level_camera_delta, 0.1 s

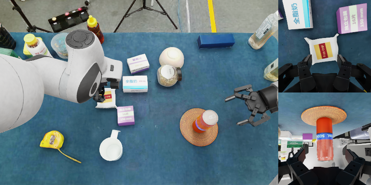R 343 710 214, -89 36 -28, 29 -3 -96, 85. L -137 729 304, 1 100 0, -5 0 -100, 55. Camera 831, 0 93 38, 100 0 0

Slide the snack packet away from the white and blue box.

R500500500500500500501 L499502500500500500501
